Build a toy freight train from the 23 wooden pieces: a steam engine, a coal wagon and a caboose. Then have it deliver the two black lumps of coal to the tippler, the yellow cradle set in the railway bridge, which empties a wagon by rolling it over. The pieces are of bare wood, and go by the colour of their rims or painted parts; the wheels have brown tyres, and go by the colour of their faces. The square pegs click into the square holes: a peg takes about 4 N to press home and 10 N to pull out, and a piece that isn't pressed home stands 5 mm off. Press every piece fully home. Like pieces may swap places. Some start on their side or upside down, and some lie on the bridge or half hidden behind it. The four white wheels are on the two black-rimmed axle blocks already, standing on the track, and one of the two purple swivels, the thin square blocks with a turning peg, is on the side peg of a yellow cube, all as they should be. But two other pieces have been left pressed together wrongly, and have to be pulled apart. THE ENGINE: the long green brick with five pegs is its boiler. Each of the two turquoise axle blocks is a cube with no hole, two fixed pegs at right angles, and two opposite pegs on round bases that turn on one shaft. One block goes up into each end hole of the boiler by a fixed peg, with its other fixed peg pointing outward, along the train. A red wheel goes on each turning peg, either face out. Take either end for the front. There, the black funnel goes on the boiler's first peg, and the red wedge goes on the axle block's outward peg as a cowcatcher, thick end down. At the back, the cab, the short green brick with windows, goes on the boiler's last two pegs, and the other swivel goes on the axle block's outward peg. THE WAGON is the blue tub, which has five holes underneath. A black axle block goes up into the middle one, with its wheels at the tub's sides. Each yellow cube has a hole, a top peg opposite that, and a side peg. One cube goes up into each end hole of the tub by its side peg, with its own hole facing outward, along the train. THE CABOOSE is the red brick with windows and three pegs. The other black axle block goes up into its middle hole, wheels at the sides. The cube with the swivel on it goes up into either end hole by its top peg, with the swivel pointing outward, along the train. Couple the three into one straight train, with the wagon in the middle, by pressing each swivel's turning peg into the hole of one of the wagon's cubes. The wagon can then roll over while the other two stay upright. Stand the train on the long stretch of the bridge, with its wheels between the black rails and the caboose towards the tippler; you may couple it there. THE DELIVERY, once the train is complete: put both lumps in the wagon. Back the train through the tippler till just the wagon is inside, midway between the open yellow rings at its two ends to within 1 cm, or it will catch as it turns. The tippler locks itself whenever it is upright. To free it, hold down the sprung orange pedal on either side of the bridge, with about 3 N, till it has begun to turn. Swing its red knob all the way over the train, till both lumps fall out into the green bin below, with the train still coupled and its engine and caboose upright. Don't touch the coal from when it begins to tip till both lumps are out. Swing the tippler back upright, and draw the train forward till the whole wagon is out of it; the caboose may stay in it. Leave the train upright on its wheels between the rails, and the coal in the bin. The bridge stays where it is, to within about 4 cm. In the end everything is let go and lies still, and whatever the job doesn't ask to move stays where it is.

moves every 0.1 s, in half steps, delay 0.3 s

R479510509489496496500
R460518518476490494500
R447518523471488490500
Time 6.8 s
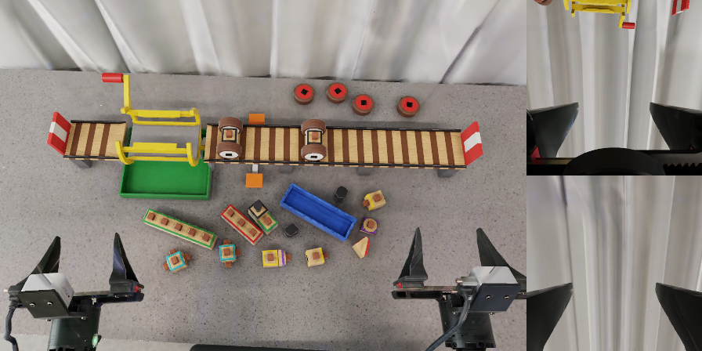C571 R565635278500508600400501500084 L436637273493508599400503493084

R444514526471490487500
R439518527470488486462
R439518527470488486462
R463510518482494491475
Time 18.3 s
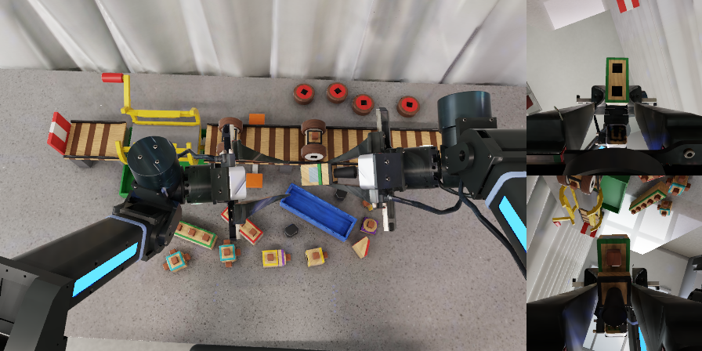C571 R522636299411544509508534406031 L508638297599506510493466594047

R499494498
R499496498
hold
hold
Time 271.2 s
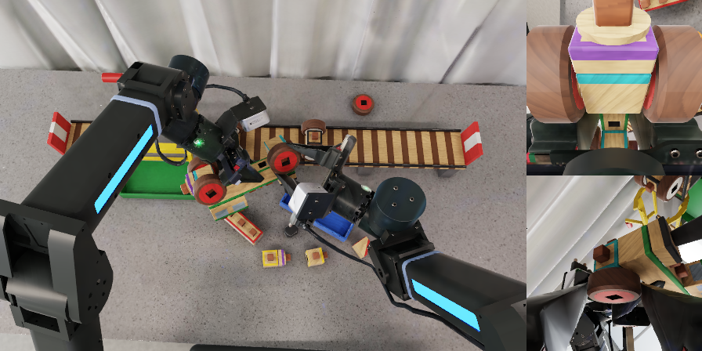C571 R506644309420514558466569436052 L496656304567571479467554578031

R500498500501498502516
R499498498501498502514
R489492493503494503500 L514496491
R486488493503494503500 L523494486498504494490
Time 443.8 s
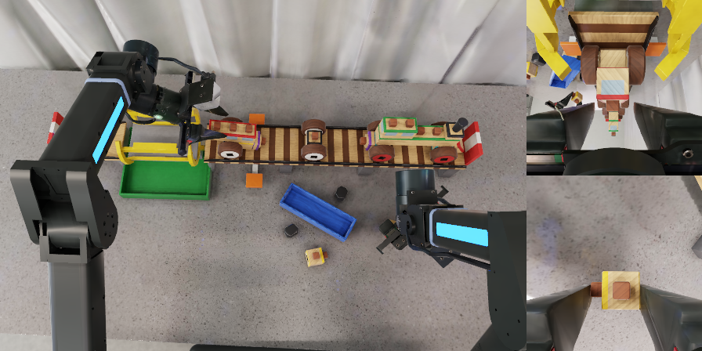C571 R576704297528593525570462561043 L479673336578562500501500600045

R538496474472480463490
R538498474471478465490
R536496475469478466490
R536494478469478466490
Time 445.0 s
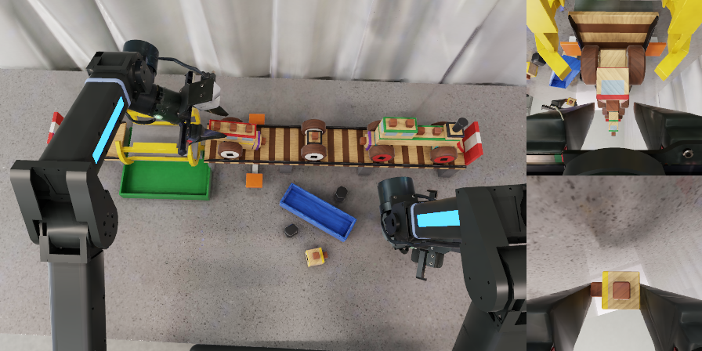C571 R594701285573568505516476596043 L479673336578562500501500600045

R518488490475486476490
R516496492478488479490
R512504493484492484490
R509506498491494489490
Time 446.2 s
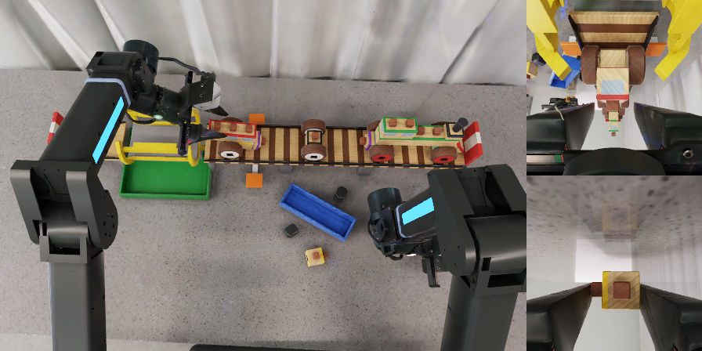C571 R600703282586552501499499600043 L479673336578562500501500600045

R503494497
R503494497
R503496497
hold
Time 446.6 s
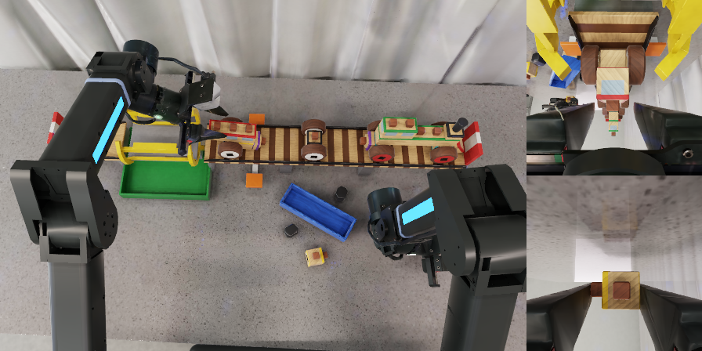C571 R600703282586551502499499600043 L479673336578562500501500600045

hold
hold
R503508500
R506514501500500503490
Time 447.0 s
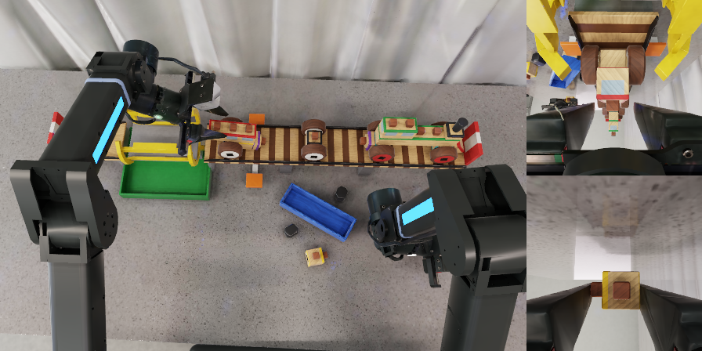C571 R600702282587550502498500600043 L479673336578562500501500600045

R506518501
R503514500
R498516501
R498518501
R498516501
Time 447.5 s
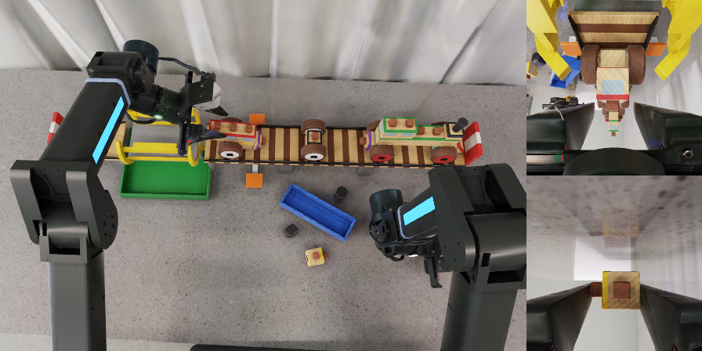C571 R601704282587550501498501600043 L479673336578562500501500600045

R498514501
R498512501
R499510498
R499508498
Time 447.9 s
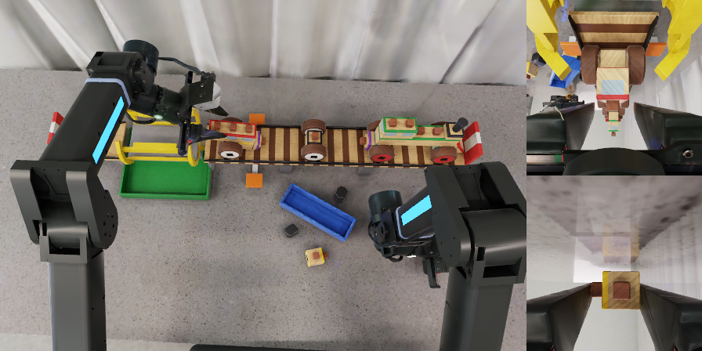C571 R601706282587550502498501600043 L479673336578562500501500600045

R500506500
R498504501
R498504501
R497506500
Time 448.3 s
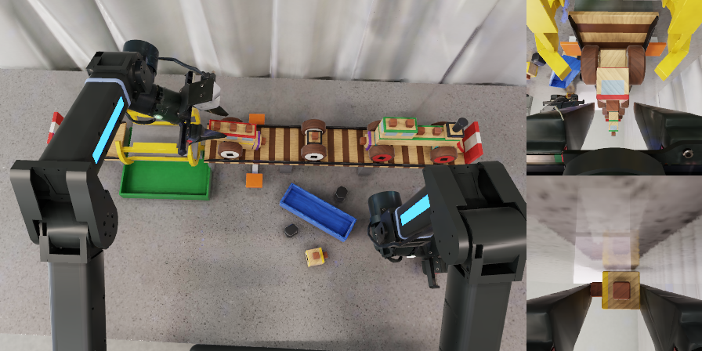C571 R601707282587550502498501600043 L479673336578562500501500600045

R497504500
hold
hold
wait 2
R500500500498500501516
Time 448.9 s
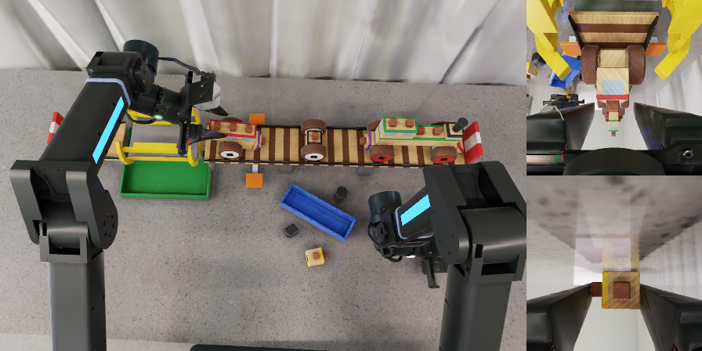C571 R601707282586551501498501600043 L479673336578562500501500600045

R500500500498500501516
R500502500500500500514
hold
R484490500
R469482500
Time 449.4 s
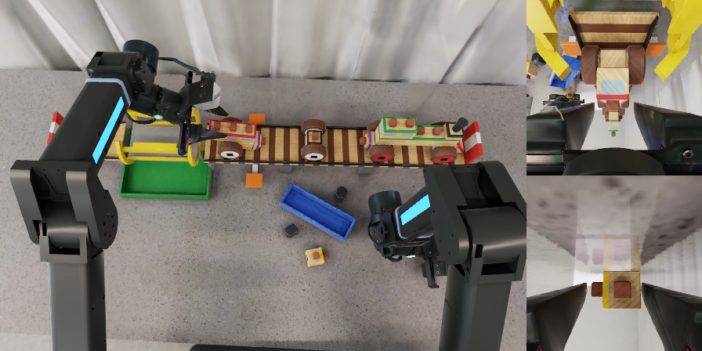C571 R601707282586551501498501600056 L479673336578562500501500600045

R455474499497496503500
R453470497497496505500
R449472495491488508500
R449474495488480510500
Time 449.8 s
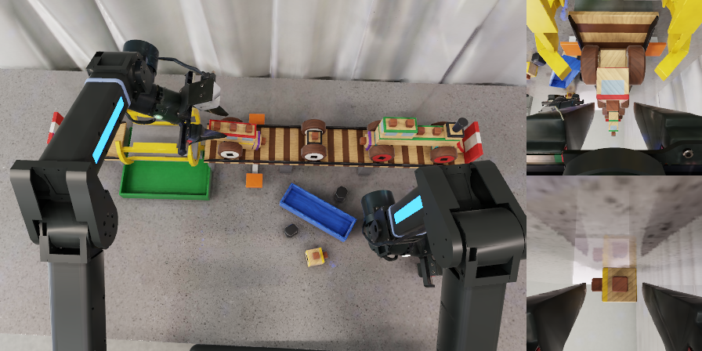C571 R597706283586551502497501600057 L479673336578562500501500600045

R448478497482472513500
R449480498480468514500
R448482499479466515500
R447482502477464516500
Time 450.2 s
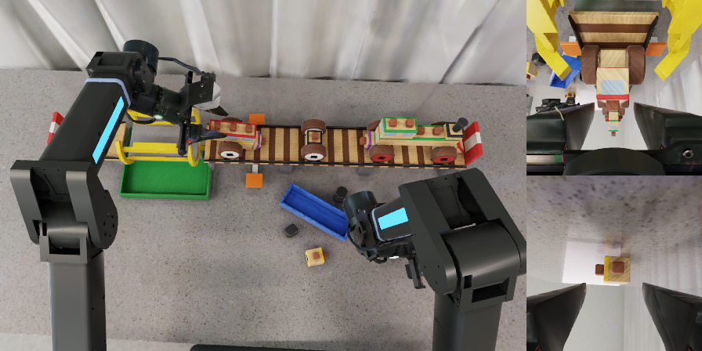C571 R588700282583556508487506599057 L479673336578562500501500600045

R446480503477464516500
R444480502477462516500
R445480499477462516500
R448482499477462516500
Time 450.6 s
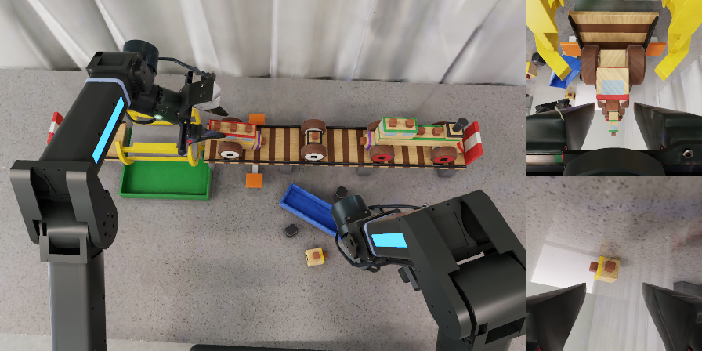C571 R578697282574565517465515593057 L479673336578562500501500600045

R448482499479462515500
R445482499477462514500
R445484499476462515500
R445486499477462516500
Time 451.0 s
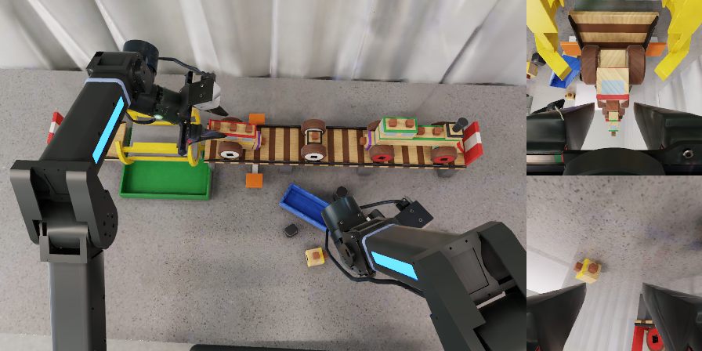C571 R568693283561575523443522579057 L479673336578562500501500600045

R445492499479462515500
R443496500479462515500
R443500500480462517500
R444502502478462518500
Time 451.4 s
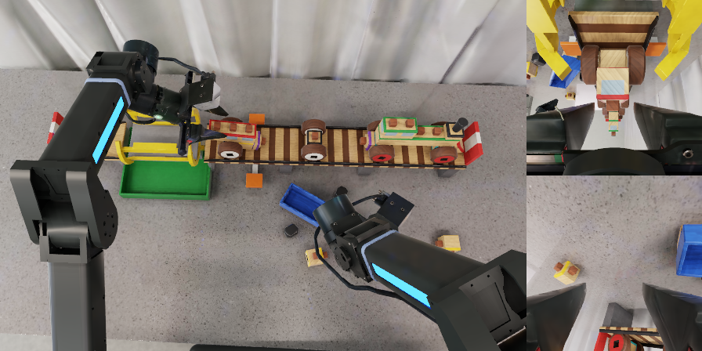C571 R558691283548584525425525561057 L479673336578562500501500600045

R442504502478462518500
R442504502480462517500
R442506499480462517500
R442508499480462517500
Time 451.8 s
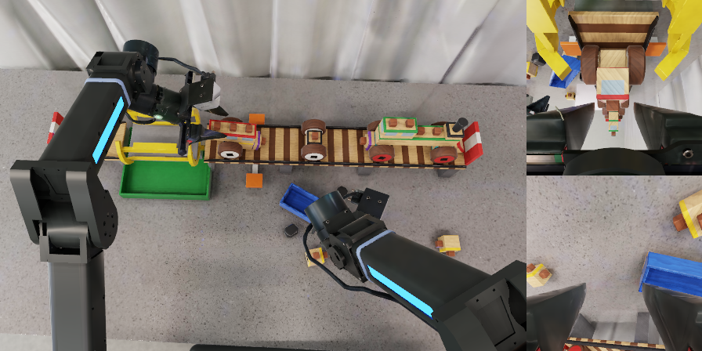C571 R550691282535591522412524541057 L479673336578562500501500600045

R442506499480462517500
R442506499480462517500
R446506498480462517500
R452504498482466515500
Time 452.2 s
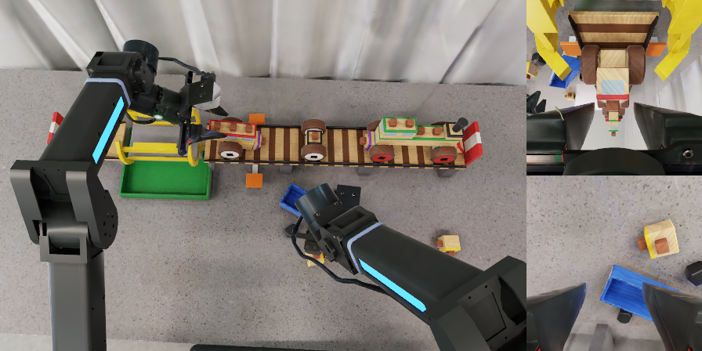C571 R538692282519597515402517514057 L479673336578562500501500600045

R467502498489478512500
R473504499492482509500
R474506500491484508500
R473506502492484509500
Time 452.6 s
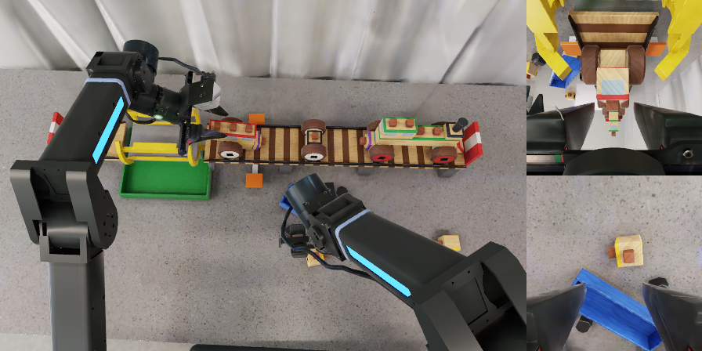C571 R529694282508600506401508492057 L479673336578562500501500600045

R480508501495488507500
R484512500498492504500
R486514502498494504500
R485514504498494504500
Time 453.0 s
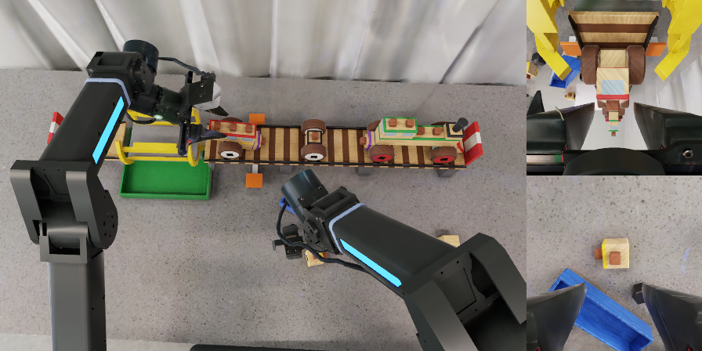C571 R526695282503600501401503483057 L479673336578562500501500600045

R487512506499494506500
R489506506501496504500
R491502508
R492500506
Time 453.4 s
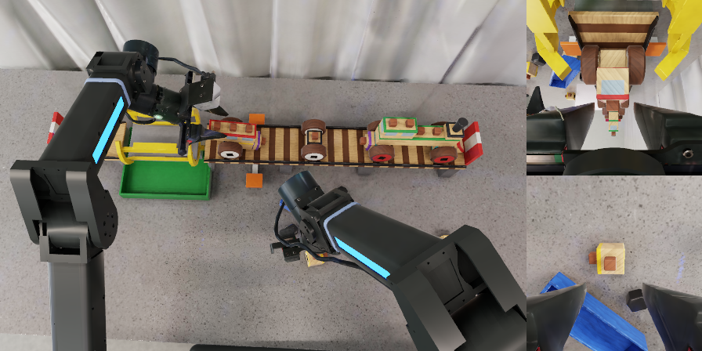C571 R524697281502600499402502480057 L479673336578562500501500600045

R494500505
R494500505
R494500505
R495500504
R497500503
hold
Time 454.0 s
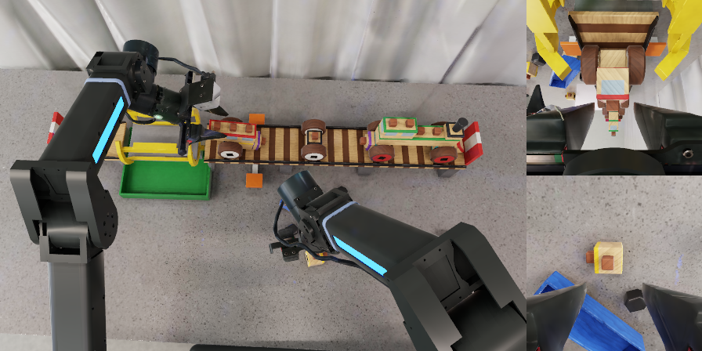C571 R524698282501600499402501479057 L479673336578562500501500600045

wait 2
R513506487
R524512475
R523524478
R512530493
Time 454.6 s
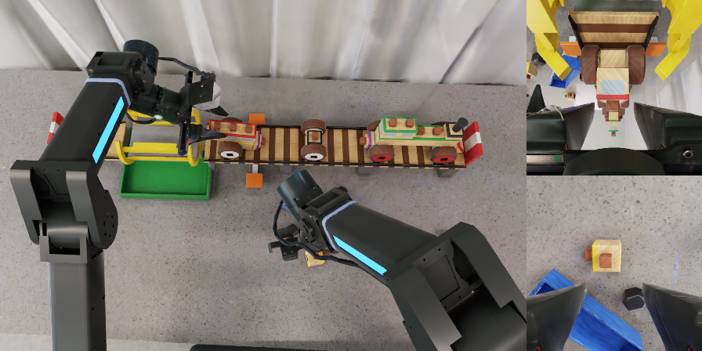C571 R524698282501600500402500479057 L479673336578562500501500600046

R506530498503502500500
R505524496
R503518500
R501518502
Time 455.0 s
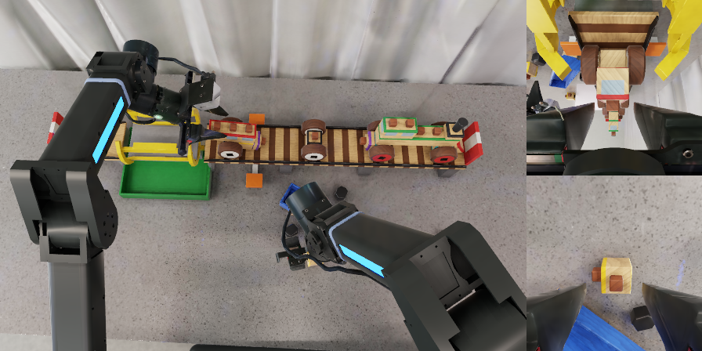C571 R527703278501600499402501479057 L479673336578562500501500600046

R503516500
R504516499
R503516500
R503516500
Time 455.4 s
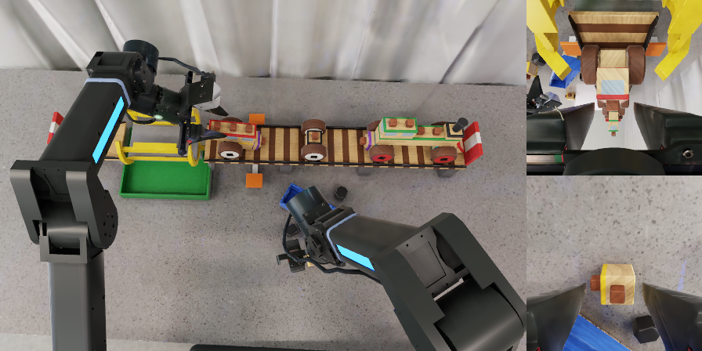C571 R527707278501600499402500479057 L479673336578562500501500600046

R503512500
R503506500
hold
R503500500500502500460
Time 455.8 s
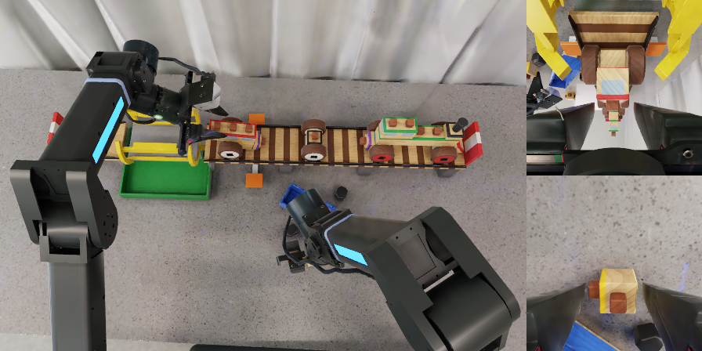C571 R527710278501600499402500479057 L479673336578562500501500600046

R503500500500502500460
R502500499500502500460
R502500499500500500460
R502500499500500500460
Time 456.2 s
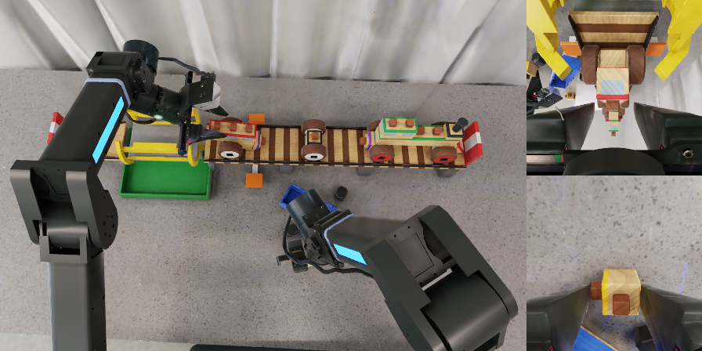C571 R527710278501600500402500479043 L479673336578562500501500600046

R502500499500500500460
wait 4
R500478500 L511478488503502495500
R500456503 L525454477507504489500
R490438516500502510490 L531440474510504487500
R485434526501502517490 L532442476510504487500
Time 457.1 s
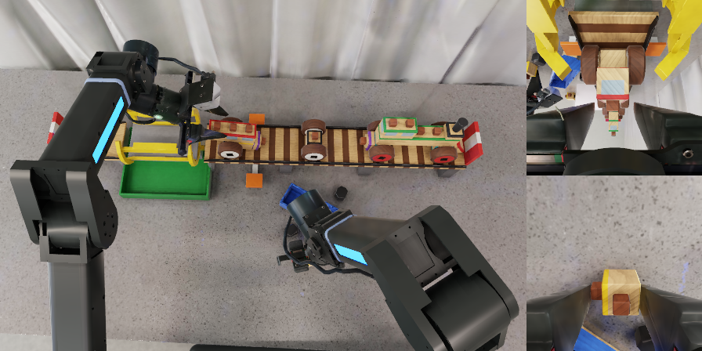C571 R528710278500600500402500479043 L479673336578562499501500600046

R478434536502504524490 L526458478507502489500
R472436541500502528490 L522466482505502491500
R474450535500500526490 L517474489504502492500
R473452536502500527490 L515474490505502493500
